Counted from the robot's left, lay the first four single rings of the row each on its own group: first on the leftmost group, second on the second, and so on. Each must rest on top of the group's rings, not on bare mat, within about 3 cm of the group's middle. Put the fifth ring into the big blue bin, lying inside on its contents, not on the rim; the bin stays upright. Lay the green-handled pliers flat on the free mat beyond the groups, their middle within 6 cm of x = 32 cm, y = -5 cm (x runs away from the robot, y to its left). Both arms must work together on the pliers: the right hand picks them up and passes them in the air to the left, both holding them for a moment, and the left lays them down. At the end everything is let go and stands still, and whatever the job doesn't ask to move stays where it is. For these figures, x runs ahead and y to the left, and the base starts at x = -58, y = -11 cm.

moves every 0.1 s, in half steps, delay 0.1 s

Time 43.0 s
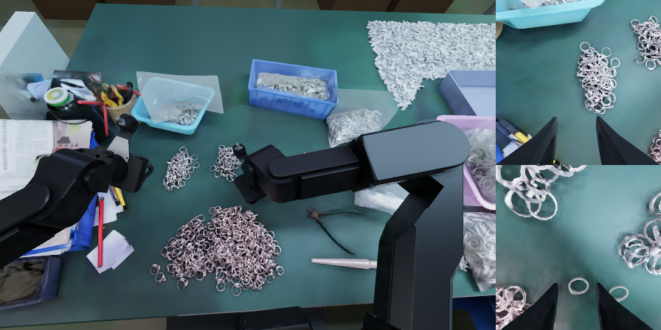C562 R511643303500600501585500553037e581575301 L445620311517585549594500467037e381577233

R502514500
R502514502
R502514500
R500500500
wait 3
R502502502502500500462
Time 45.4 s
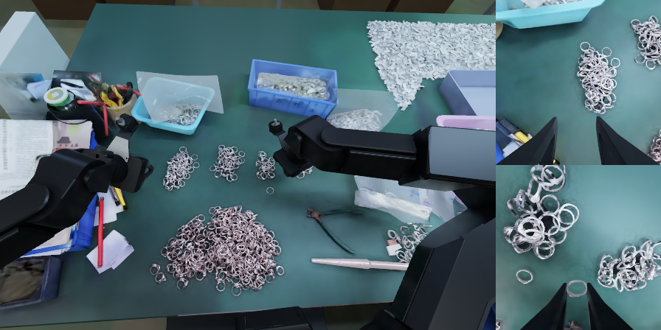C562 R534637318500600500585500553019e602567290 L444620311517585549594500467037e381577233

R541498534502506500490
R546498539502510500490
R543498534502510500490e518488482
R535498530504508502490e512484483
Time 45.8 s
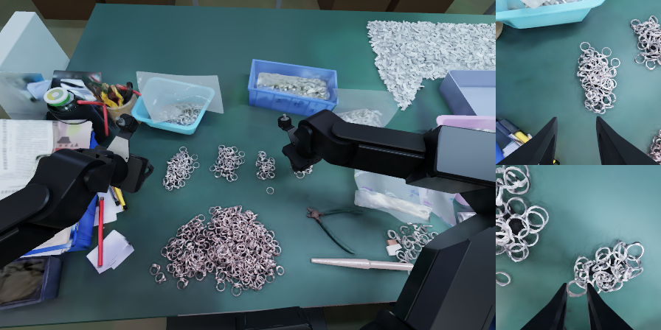C562 R540637322501600500585500553019e605567288 L444620311517585549594500467037e381577233

R528492523502508500490
R522498518502508502490
R517506516502508502490
R519510514500506502490
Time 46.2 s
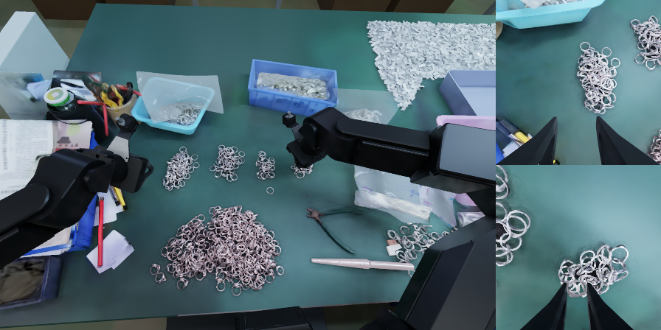C562 R542637325501600501585499553019e606566287 L444620311517585549594500467037e381577233

R519514512
R519518512500508500490
R517514512500508500490
R515508510
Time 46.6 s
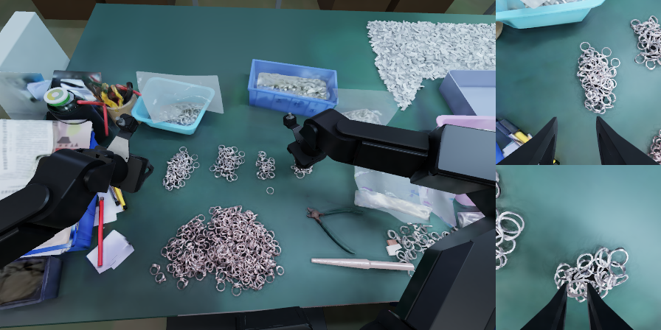C562 R543639325500600501585499552019e606567287 L444620311517585549594500467037e381577233

R513504509
R513504509
R513504509
R513504509
R511504509
R507502507
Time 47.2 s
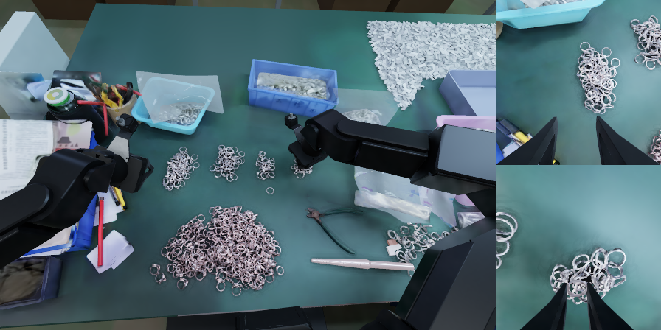C562 R544640326500600501586499551019e606567287 L444620311517585549594500467037e381577233

R504500504
hold
hold
hold
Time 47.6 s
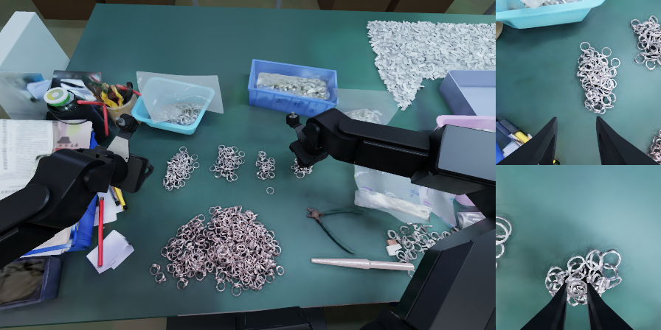C562 R545640326500600501587499550019e607567287 L444620311517585549594500467037e381577233

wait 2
R500500500500500500519
R500500500500500500519
R491478491500500500517
R481456484
R455460469502496502500
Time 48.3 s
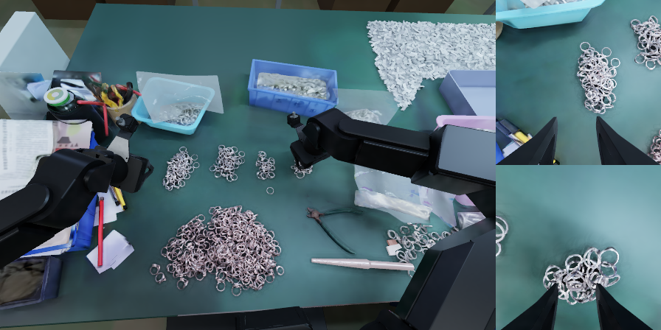C562 R545639326501600500588499548037e606567287 L444620311517585549594500467037e381577233

R432472457504492502500
R420492438500484500500
R439496448500486500500
R445498450500488500500
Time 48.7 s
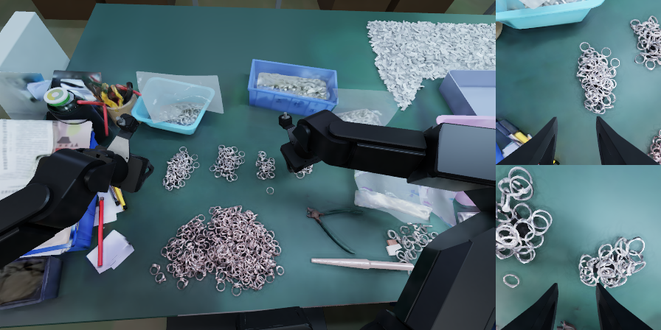C562 R536635320500600502588499548037e601564288 L445620311517585549594500467037e381577233

R443500448500492500500
R437502444498488498500
R449506449496486498500e467524529
R464506462498490500500e484530524
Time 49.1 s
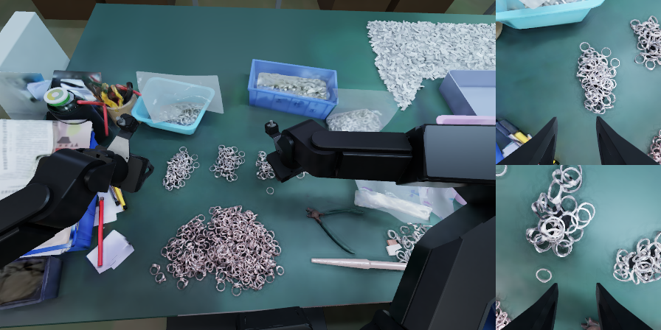C562 R528635314501600502588498548037e596563290 L445620311517585549594500467037e381577233

R469516469498492502500
R475514469498490500500
R475514471498490500500
R480514474498492500500
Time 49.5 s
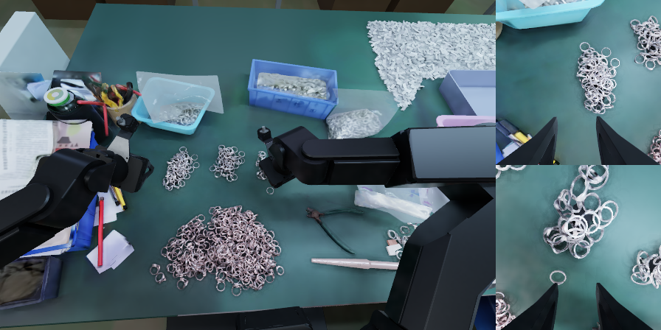C562 R525637312500600503587499549037e594567294 L445620311517585549594500467037e381577233

R478512474498492500500
R480512474498492500500e486520515
R480514474496492500500e486522515
R480512476498492502500
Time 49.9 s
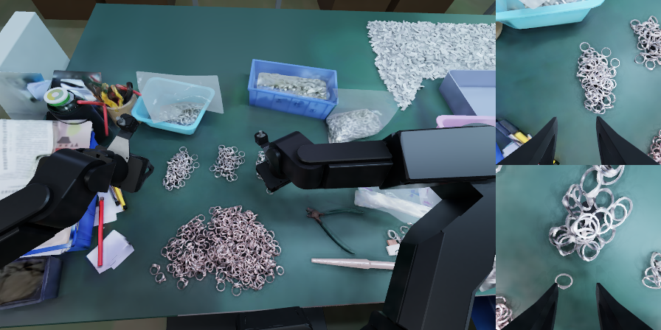C562 R523640310500600502587499549037e593570295 L445620311517585549594500467037e381577233

R484502480500492500500
R486498481500492500500
R488498483500494500500
R488500483498492500500
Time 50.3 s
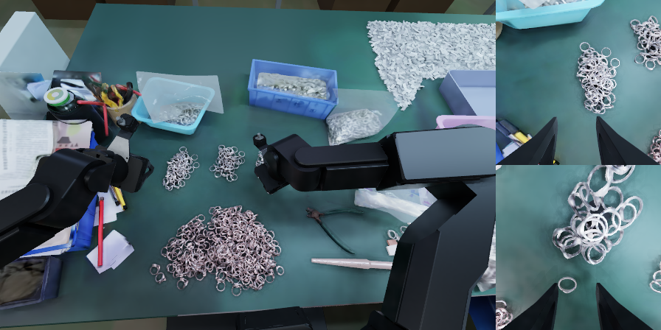C562 R523641310500600502587499549037e592572296 L445620311517585549594500467037e381577233

R488498483498492500500
R487498485500494500500
R491500485
R497500492
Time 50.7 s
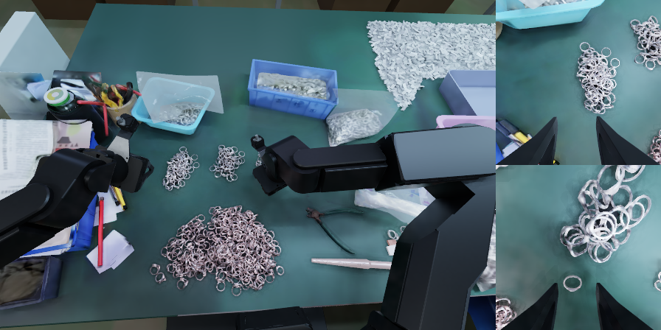C562 R522641308500600502586499551037e591571297 L445620311517585549594500467037e381577233

R498500496
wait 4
R500506500
R500512500
R500518500
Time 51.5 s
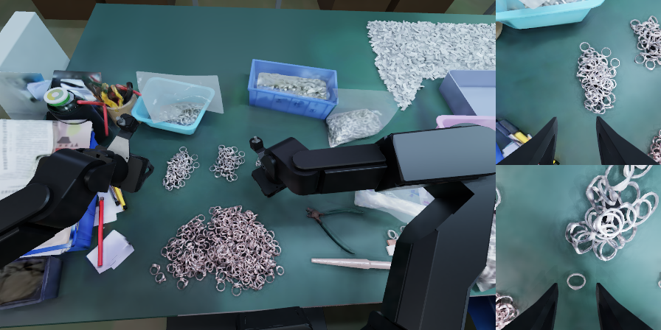C562 R521641307500600502585499552037e591572297 L445620311517585549594500467037e381577233

R500516498
R502512500
R502510502
R504510500
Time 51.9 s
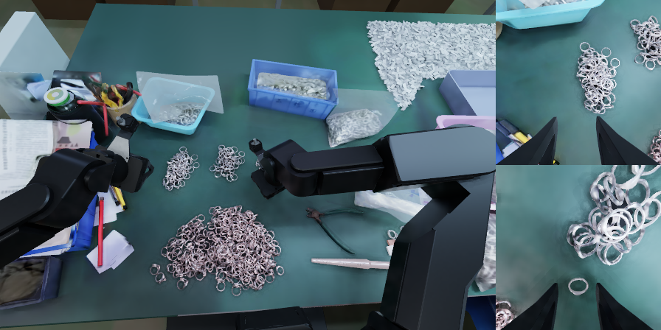C562 R521643307499600501585500552037e591573298 L445620311517585549594500467037e381577233

R502512500
R502512502
R504512500
R502510502
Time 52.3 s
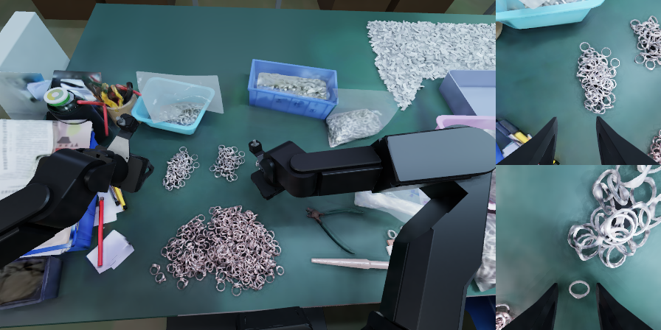C562 R521644307499600501585500552037e591574298 L445620311517585549594500467037e381577233

R500500500
hold
hold
hold
R502502502502500500462
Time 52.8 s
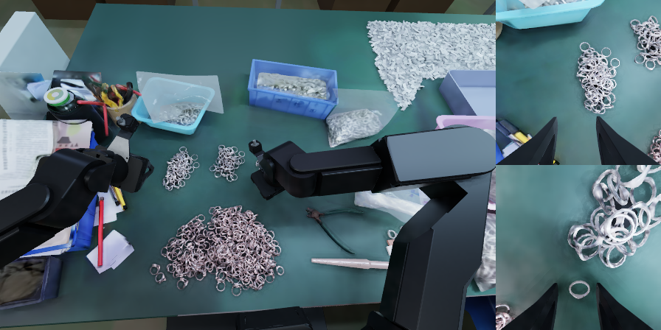C562 R521644307499600501585500552037e591574298 L445620311517585549594500467037e381577233

R500502502500500500462
R500504500500498500477
R500502502500500500481
R503472506500502500481
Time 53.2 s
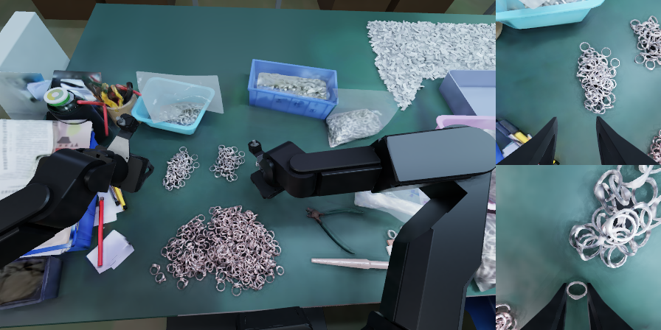C562 R520644307499600501585500552019e590572297 L445620311517585549594500467037e381577233

R503440510500502500481
R506430545508506505490
R511440573513512509490
R517462570509516507490
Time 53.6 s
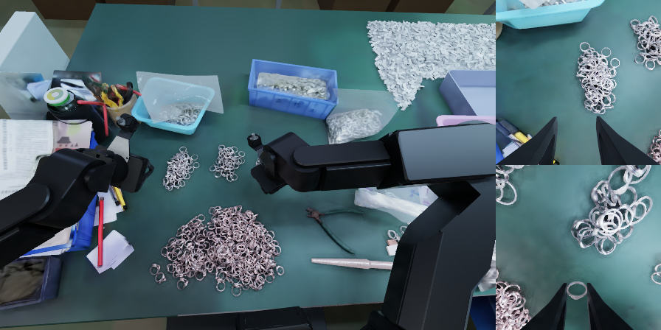C562 R520636309500600502584499554019e591568295 L445620311517585549594500467037e381577233

R523466575509516507490
R522468583511514507490
R527468589511518507490
R526476565510516505490
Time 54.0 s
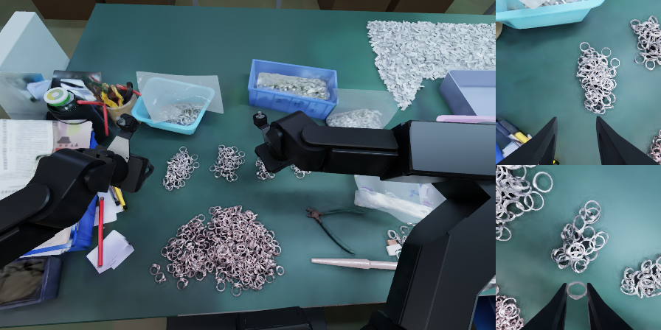C562 R522631322495600508587500549019e593567294 L445620311517585549594500467037e381577233

R524474563510516505490
R525472573512514505490e505482488
R529466589514518505490e503480488
R528472563508516503490
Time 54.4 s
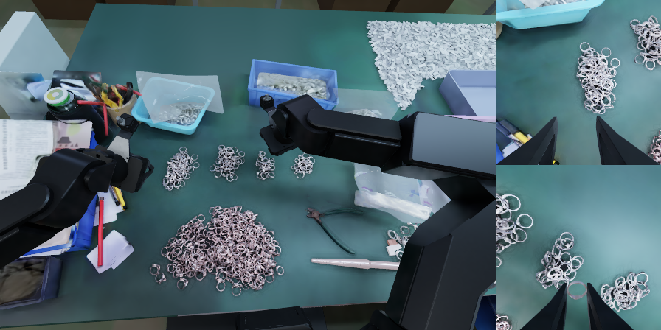C562 R524628332494599514589499545019e594566293 L445620311517585549594500467037e381577233

R522476560508514505490
R523474573510512505490
R528468587512516505490
R526478563508514505490
